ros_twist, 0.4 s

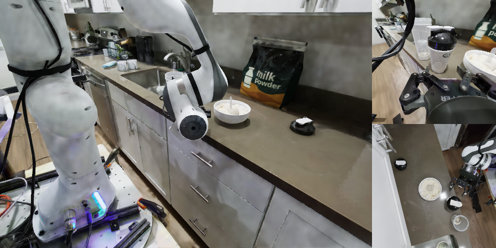R 461 42 69, 62 71 -33, 76 -66 2, 87. Camera -23 -494 432, 55 66 -51, 77 -64 0

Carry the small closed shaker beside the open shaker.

twist: {linear: {x: 0.000, y: 0.000, z: 0.000}, angular: {x: 0.01, y: 0.00, z: 0.01}}
gripper: {position: 0.088}
